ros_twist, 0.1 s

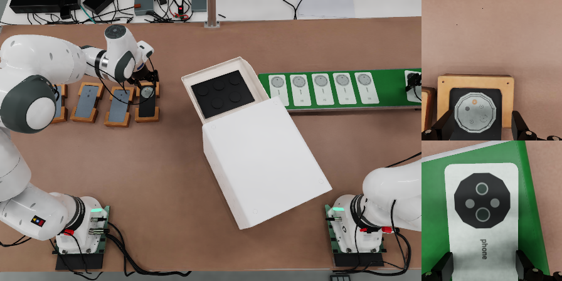R 522 -904 51, 0 0 -100, -19 -98 -1, 73. L 559 304 69, 7 -5 -100, 6 -100 5, 67. Camera -76 3 1047, 35 2 -94, -1 -100 -2

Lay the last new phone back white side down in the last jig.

right_twist: {linear: {x: 0.003, y: 0.053, z: 0.087}, angular: {x: 0.08, y: 0.00, z: 0.02}}
right_gripper: {position: 0.065}
left_twist: {linear: {x: 0.003, y: -0.054, z: 0.133}, angular: {x: -0.54, y: 0.01, z: -0.02}}
left_gripper: {position: 0.066}
